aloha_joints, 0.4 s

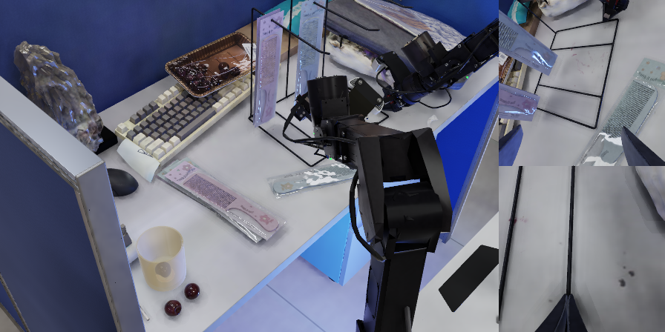R joints 4 103 49 5 -4 13, 420 -257 12, 61 10 -78, -5 -98 -17, 4. L joints -35 95 61 -2 12 50, 364 5 139, 49 -65 -58, -84 -20 -50, 87. Camera -135 694 843, 52 -49 -70, -69 -73 0
[-0.612, 1.650, 1.067, -0.042, 0.214, 0.877, 0.99, 0.065, 1.792, 0.848, 0.093, -0.067, 0.221, 0.05]

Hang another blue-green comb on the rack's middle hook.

[-0.536, 1.880, 1.406, -0.521, 0.404, 1.138, 1.00, 0.065, 1.792, 0.848, 0.093, -0.067, 0.221, 0.00]
